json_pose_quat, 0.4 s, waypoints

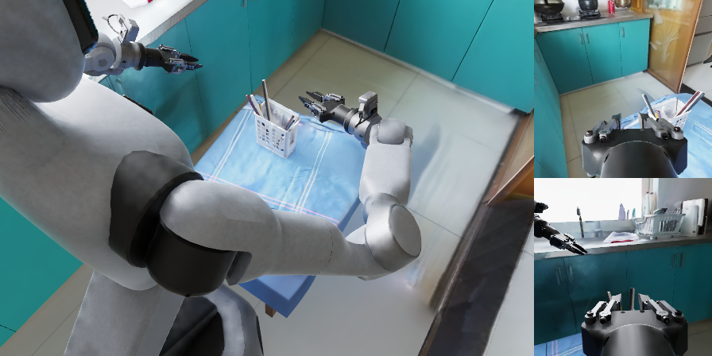R 612 -20 325, 24 94 -24, 97 -26 -2, 30. L 528 307 344, 78 -37 -50, -43 -90 0, 30. Camera -116 -389 1136, 45 31 -84, 57 -82 0
{"right": {"position": [0.612, -0.020, 0.325], "rotation": [0.383, -0.629, -0.475, -0.482], "gripper": 0.030}, "left": {"position": [0.528, 0.307, 0.344], "rotation": [0.109, 0.846, -0.191, 0.486], "gripper": 0.030}}

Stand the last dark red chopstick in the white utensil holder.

{"done": true}
